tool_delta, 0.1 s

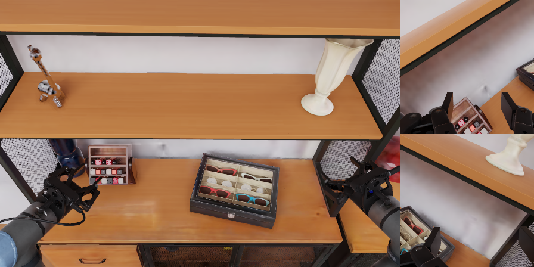R 401 717 526, -25 31 92, 87 -35 35, 88. L -303 752 517, 36 29 89, 79 41 -45, 58. Camera 1173, 1 74 67, 100 -2 0

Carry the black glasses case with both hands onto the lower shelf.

R456479516507498483499 L474548530489504519499
